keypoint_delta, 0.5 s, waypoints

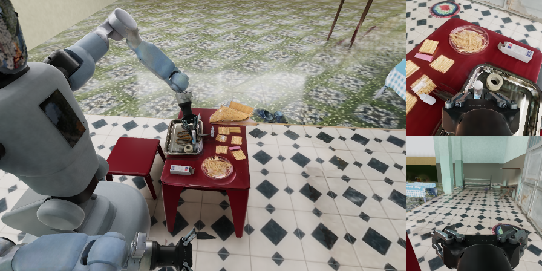R 41 667 216, 96 26 6, 7 -2 -100, 103. L -51 780 828, 24 82 -52, -91 0 -42, 18. Camera 827, 0 68 74, 100 0 0

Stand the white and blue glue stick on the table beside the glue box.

L499480500516501507483501492
